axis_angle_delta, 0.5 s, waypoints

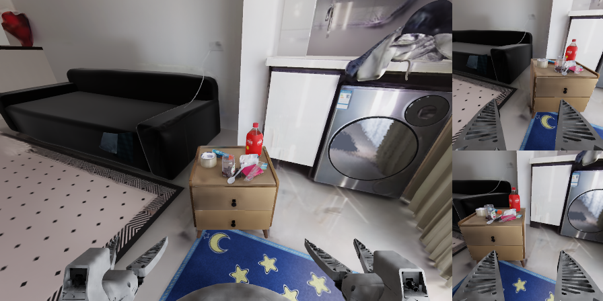R 333 -250 427, 93 1 -38, 2 -100 0, 119. L 336 254 426, 93 0 -36, 0 -100 1, 119. Base. Camera 36 24 879, 87 1 -50, 1 -100 0

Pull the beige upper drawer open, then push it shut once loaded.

right position: 0.0 0.0 0.0; rotation: -0.08 -1.00 0.04 0.1; gripper: 12.0
left position: 0.0 0.0 0.0; rotation: 0.10 -0.99 -0.03 0.1
base: 2.3 0.0 0.0
